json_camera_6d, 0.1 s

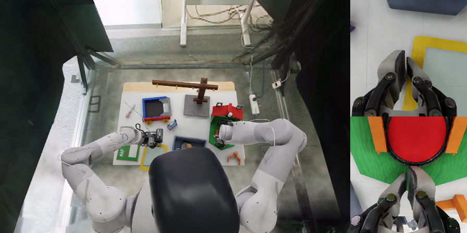R 281 164 1255, 1 31 95, 99 13 -6, 0. L -91 164 1257, 72 26 64, 0 93 -38, 0. Camera 1239, -1 -39 -92
{"right": {"position": [0.281, 0.164, 1.255], "rotation": [0.146, -0.941, 0.304, 0.989, 0.135, -0.059], "gripper": 0.000}, "left": {"position": [-0.091, 0.164, 1.257], "rotation": [0.694, -0.274, -0.666, 0.005, 0.926, -0.376], "gripper": 0.000}}

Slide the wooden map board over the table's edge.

{"right": {"position": [0.284, 0.168, 1.226], "rotation": [0.093, -0.965, 0.247, 0.996, 0.085, -0.041], "gripper": 0.002}, "left": {"position": [-0.106, 0.146, 1.235], "rotation": [0.696, -0.275, -0.663, 0.006, 0.926, -0.377], "gripper": 0.000}}
